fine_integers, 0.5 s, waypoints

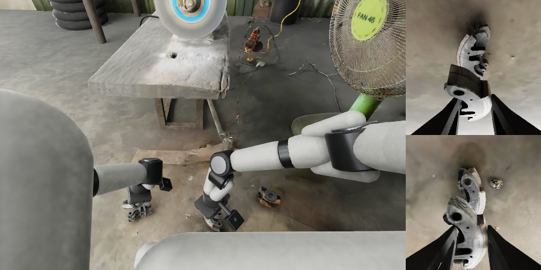R 352 29 99, 1 1 -100, -70 72 0, 32. L 387 295 100, -12 33 -94, -94 -33 1, 32. Base. Camera 64 61 775, 69 -1 -72, -1 -100 0
35189,2941,9925,-11758,29005,57,3172,38713,29503,9956,-23767,16805,4357,3188,0,0,0

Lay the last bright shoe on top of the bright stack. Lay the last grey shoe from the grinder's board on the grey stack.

34216,1760,6688,-9927,29683,-274,0,39128,29318,6678,-24110,16436,4396,0,0,0,1
